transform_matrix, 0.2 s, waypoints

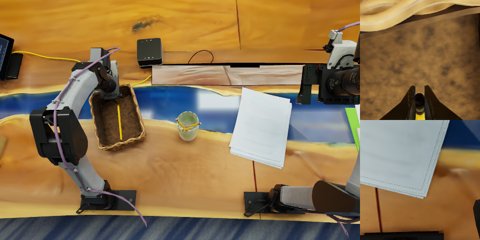R 279 -360 308, 45 -1 -89, -2 -100 0, 87. L 399 307 79, 25 0 -97, 12 -99 3, 6. Camera 0 -1 851, 37 5 -93, 2 -100 -4
right matrix: 0.894 -0.022 0.448 0.279 -0.018 -1.000 -0.012 -0.360 0.448 0.002 -0.894 0.308; gripper: 0.087
left matrix: 0.962 0.118 0.246 0.399 0.121 -0.993 0.002 0.307 0.244 0.028 -0.969 0.079; gripper: 0.006

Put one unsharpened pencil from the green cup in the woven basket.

right matrix: 0.894 -0.021 0.448 0.279 -0.018 -1.000 -0.012 -0.360 0.449 0.003 -0.894 0.308
left matrix: 0.972 0.118 0.202 0.392 0.116 -0.993 0.025 0.313 0.203 -0.001 -0.979 0.060; gripper: 0.000
